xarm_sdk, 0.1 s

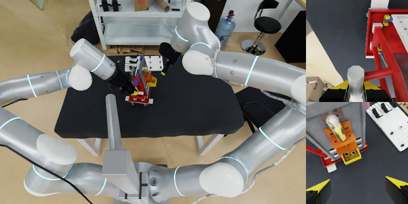R 563 -126 270, 11 26 -96, 88 -47 -3, 76. L 447 46 200, -8 -64 -77, 99 -12 0, 16. Camera -115 -42 965, 55 -1 -84, 1 -100 2
right.set_servo_cartesian([563.0, -125.7, 269.8, -178.5, -16.5, 61.8])
right.set_gripper_position(754)
left.set_servo_cartesian([446.9, 45.5, 200.3, 179.9, 39.8, 82.9])
left.set_gripper_position(158)

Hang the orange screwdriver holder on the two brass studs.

right.set_servo_cartesian([556.7, -150.2, 267.6, -178.2, -15.8, 56.4])
right.set_gripper_position(750)
left.set_servo_cartesian([452.9, 42.7, 200.3, 180.0, 39.8, 83.8])
left.set_gripper_position(0)
